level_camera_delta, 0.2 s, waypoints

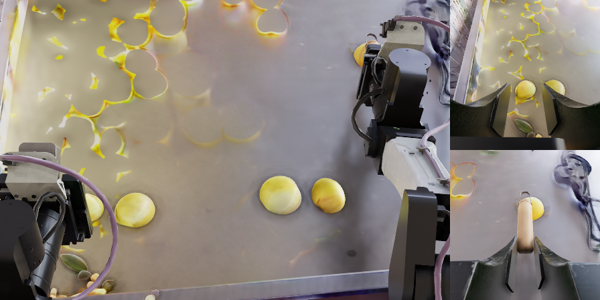R 275 770 705, 8 24 97, 100 0 -9, 23. L -211 703 421, 0 22 98, 100 0 0, 47. Camera 852, 1 82 57, 100 -2 0

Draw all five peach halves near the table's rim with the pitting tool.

R501499500501499500477 L500500500501499501501
